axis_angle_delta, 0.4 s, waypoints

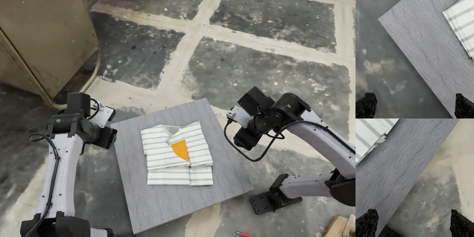R 198 -219 228, 25 11 -96, 60 -80 6, 70. L 326 251 235, 35 -20 -92, -57 -82 -4, 72. Camera -118 107 939, 53 -15 -83, -27 -96 0

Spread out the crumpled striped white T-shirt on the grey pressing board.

right position: -3.5 7.1 -4.0; rotation: -0.31 0.29 0.91 17.3; gripper: 5.8
left position: 3.2 -7.0 -3.8; rotation: 0.01 0.08 -1.00 20.2; gripper: 6.2
